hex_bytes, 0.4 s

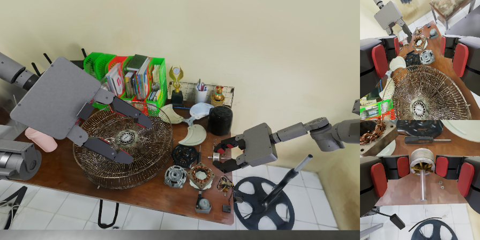R 182 756 492, -67 72 15, 21 0 98, 34. L -140 424 346, 69 73 0, -47 45 -76, 106. Base. Camera 784, 0 70 72, 100 0 0

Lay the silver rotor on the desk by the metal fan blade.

80E803800800800800706800800800800800800011800800800
